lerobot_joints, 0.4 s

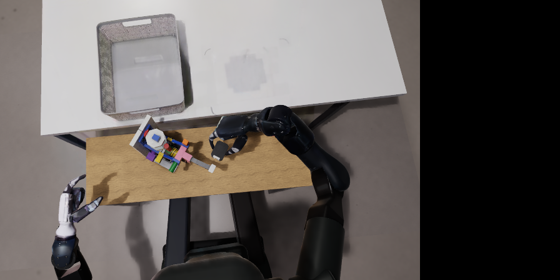R joints -50 -35 32 2 1 -6 61, 380 -79 136, -68 51 -52, 58 81 3, 39, tips -55 85 161, -59 142 173, -48 91 112, -66 101 104, -85 106 97. L joints 12 28 22 -16 -26 -6 -24, 322 307 183, 40 -91 8, 85 40 34, 68, tips -5 80 163, -6 166 169, 13 109 112, 26 107 111, 47 108 113. Camera 208 -24 1061, 22 -3 -97, -16 -99 -1
{"right_j1.pos": -49.9, "right_j2.pos": -34.5, "right_j3.pos": 31.7, "right_j4.pos": 2.4, "right_j5.pos": 1.1, "right_j6.pos": -5.6, "right_j7.pos": 61.1, "right_grip.pos": 41, "right_thumb_x.pos": -55.3, "right_thumb_y.pos": 84.9, "right_thumb_z.pos": 161.2, "right_index_x.pos": -59.1, "right_index_y.pos": 141.8, "right_index_z.pos": 172.8, "right_middle_x.pos": -48.0, "right_middle_y.pos": 90.7, "right_middle_z.pos": 112.0, "right_ring_x.pos": -65.8, "right_ring_y.pos": 100.6, "right_ring_z.pos": 103.9, "right_little_x.pos": -84.5, "right_little_y.pos": 105.7, "right_little_z.pos": 96.6, "left_j1.pos": 11.9, "left_j2.pos": 27.8, "left_j3.pos": 22.3, "left_j4.pos": -16.4, "left_j5.pos": -25.9, "left_j6.pos": -5.8, "left_j7.pos": -23.7, "left_grip.pos": 73, "left_thumb_x.pos": -4.9, "left_thumb_y.pos": 80.2, "left_thumb_z.pos": 163.5, "left_index_x.pos": -6.2, "left_index_y.pos": 166.1, "left_index_z.pos": 169.4, "left_middle_x.pos": 12.7, "left_middle_y.pos": 109.1, "left_middle_z.pos": 112.4, "left_ring_x.pos": 26.4, "left_ring_y.pos": 106.5, "left_ring_z.pos": 111.1, "left_little_x.pos": 46.8, "left_little_y.pos": 108.4, "left_little_z.pos": 113.3}

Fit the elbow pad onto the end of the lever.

{"right_j1.pos": -50.8, "right_j2.pos": -37.2, "right_j3.pos": 34.3, "right_j4.pos": -0.1, "right_j5.pos": 2.6, "right_j6.pos": -4.0, "right_j7.pos": 58.2, "right_grip.pos": 0, "right_thumb_x.pos": -55.3, "right_thumb_y.pos": 84.8, "right_thumb_z.pos": 161.2, "right_index_x.pos": -59.1, "right_index_y.pos": 141.9, "right_index_z.pos": 172.8, "right_middle_x.pos": -48.0, "right_middle_y.pos": 90.7, "right_middle_z.pos": 111.9, "right_ring_x.pos": -65.8, "right_ring_y.pos": 100.6, "right_ring_z.pos": 103.9, "right_little_x.pos": -84.5, "right_little_y.pos": 105.7, "right_little_z.pos": 96.6, "left_j1.pos": 11.9, "left_j2.pos": 27.8, "left_j3.pos": 22.3, "left_j4.pos": -16.4, "left_j5.pos": -25.9, "left_j6.pos": -5.8, "left_j7.pos": -23.7, "left_grip.pos": 77, "left_thumb_x.pos": -4.9, "left_thumb_y.pos": 80.3, "left_thumb_z.pos": 163.5, "left_index_x.pos": -6.2, "left_index_y.pos": 166.0, "left_index_z.pos": 169.4, "left_middle_x.pos": 12.6, "left_middle_y.pos": 109.2, "left_middle_z.pos": 112.4, "left_ring_x.pos": 26.4, "left_ring_y.pos": 106.5, "left_ring_z.pos": 111.1, "left_little_x.pos": 46.8, "left_little_y.pos": 108.4, "left_little_z.pos": 113.3}
